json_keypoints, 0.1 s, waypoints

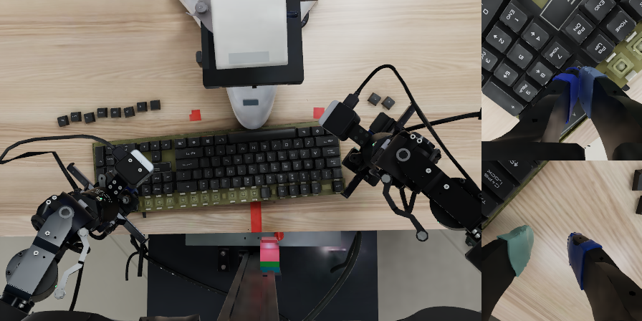R 226 -177 59, 20 4 -98, 79 -60 13, 25. L 154 211 40, 19 -19 -96, -71 -70 -1, 0. Camera 147 -7 853, 7 4 -100, -1 -100 -4
{"right": {"points": [202.0, -182.2, 176.3, 208.1, -163.2, 55.8, 243.9, -190.6, 61.8]}, "left": {"points": [130.5, 233.2, 155.3, 146.7, 203.6, 39.7, 160.9, 217.7, 39.8]}}

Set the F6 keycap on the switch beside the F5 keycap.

{"right": {"points": [231.3, -206.5, 173.9, 251.5, -188.5, 54.7, 279.9, -223.7, 63.1]}, "left": {"points": [130.6, 233.2, 155.3, 146.5, 203.7, 39.6, 160.8, 217.7, 39.8]}}
